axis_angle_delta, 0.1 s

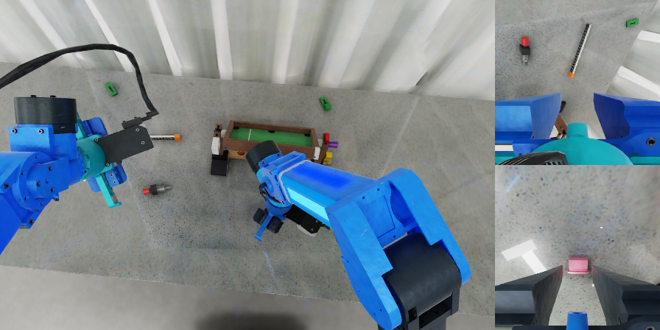R 321 -57 26, -1 0 -100, 87 -50 -1, 35. L 370 250 234, 54 0 -84, 78 38 50, 37. Camera 138 -2 750, 38 2 -92, 4 -100 0

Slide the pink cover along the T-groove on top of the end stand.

right position: 0.0 0.0 -0.7; rotation: -0.33 -0.93 0.14 0.2; gripper: 3.6
left position: 0.0 0.0 0.0; gripper: 3.7
